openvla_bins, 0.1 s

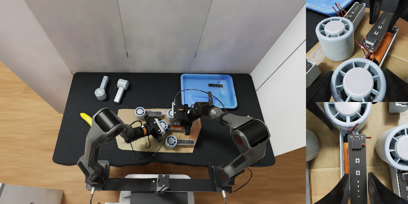R 149 116 1003, -30 41 86, 3 -90 43, 20. L 54 130 1019, 75 -12 65, 47 78 -41, 59. Camera 1013, 0 -46 -89

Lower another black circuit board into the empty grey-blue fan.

128 129 128 128 128 128 35 128 128 128 128 128 128 45
